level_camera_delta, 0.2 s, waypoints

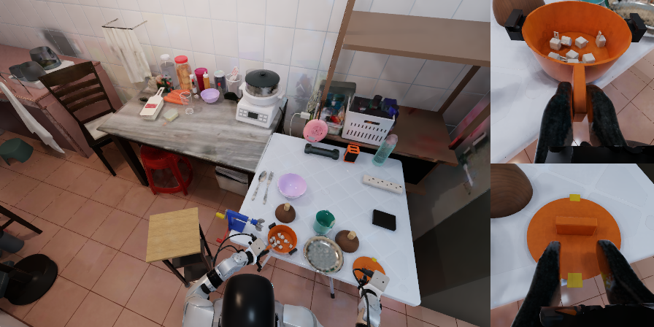R 475 973 224, 49 57 66, 80 1 -60, 29. L 78 988 346, 75 49 44, 52 -3 -85, 10. Camera 1034, -1 76 65, 100 2 0

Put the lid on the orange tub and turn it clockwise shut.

R509507512500500499543 L499500500499500500490
